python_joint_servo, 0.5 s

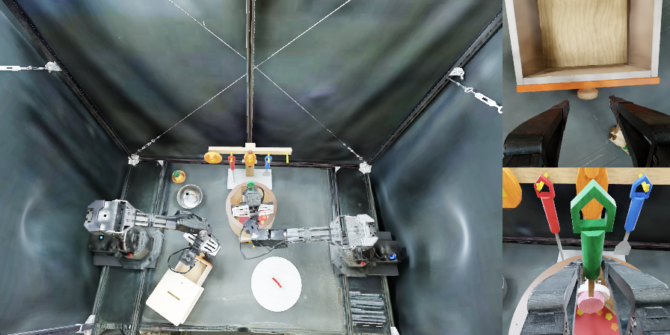R joints 2 16 0 -71 80 104, 180 -15 264, 93 11 -35, 12 -99 0, 18. L joints 6 2 32 -16 65 131, -27 179 74, -27 15 -95, 48 88 0, 41. Camera -204 -17 1252, 44 0 -90, 3 -100 1
right.servo_j([0.031, 0.280, -0.005, -1.231, 1.402, 1.814])
right.gripper.move(0.018)
left.servo_j([0.097, 0.039, 0.563, -0.282, 1.137, 2.284])
left.gripper.move(0.041)

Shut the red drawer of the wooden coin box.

right.servo_j([0.009, 0.305, 0.026, -1.252, 1.369, 1.854])
right.gripper.move(0.000)
left.servo_j([0.078, 0.073, 0.610, -0.297, 1.066, 2.292])
left.gripper.move(0.042)
